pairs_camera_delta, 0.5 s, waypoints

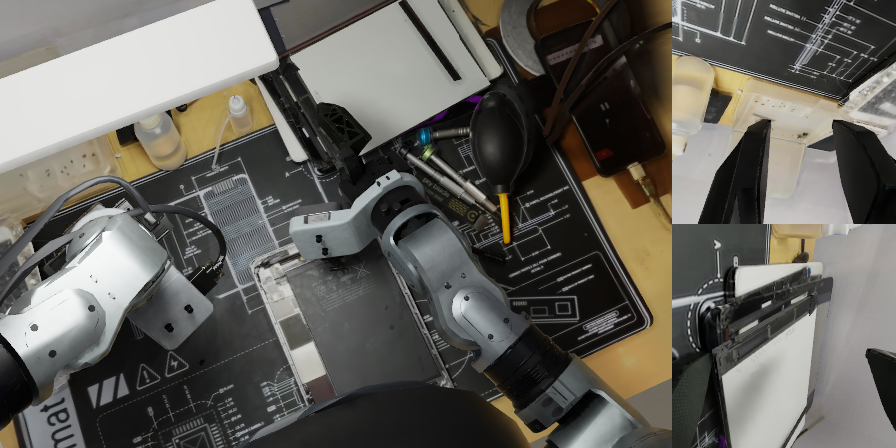R 1 -79 697, -48 -61 63, -23 -60 -76, 81. L -197 12 618, -34 -7 94, -70 69 -20, 32. Camera 700, 0 -28 -96

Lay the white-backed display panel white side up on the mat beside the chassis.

R: position x=+3 y=+3 z=+0 rotation rx=+1.6 ry=-1.5 rz=+0.7 grip=-28 | L: position x=+0 y=+0 z=+0 rotation rx=-0.1 ry=+0.0 rz=+0.1 grip=-1
